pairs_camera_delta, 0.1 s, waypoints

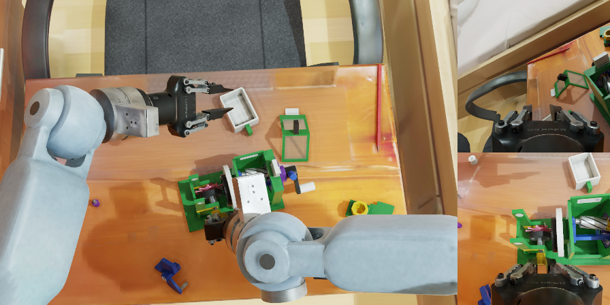R -18 107 1071, -26 -4 96, 95 -18 25, 14. L -1 -86 1042, 72 -16 68, 0 97 23, 29. Camera 1099, 0 -31 -95

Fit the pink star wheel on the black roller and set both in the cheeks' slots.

R: position x=+0 y=+1 z=+4 rotation rx=+0.7 ry=+2.9 rz=-0.9 grip=-14 | L: position x=-1 y=-1 z=+0 rotation rx=+0.0 ry=+0.1 rz=+0.1 grip=+1
